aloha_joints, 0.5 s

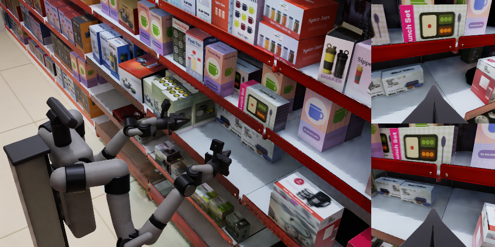R joints 8 25 34 -143 39 46 -21, 565 -281 42, 95 31 -1, 31 -95 0, 0. L joints 2 3 -26 -144 1 51 3, 565 -6 43, 92 -40 0, -40 -92 -1, 0. Torso joints 568. Base. Camera -329 -1246 1072, 48 67 -56, 81 -58 0
[0.032, 0.045, -0.451, -2.519, 0.011, 0.896, 0.048, 0.00, 0.135, 0.442, 0.589, -2.495, 0.677, 0.795, -0.367, 0.00, 0.568, 0.000, 0.000, 0.000]

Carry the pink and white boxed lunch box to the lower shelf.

[0.032, 0.045, -0.451, -2.519, 0.011, 0.896, 0.048, 0.00, 0.136, 0.442, 0.589, -2.495, 0.677, 0.794, -0.367, 0.00, 0.603, 0.000, 0.000, 0.000]
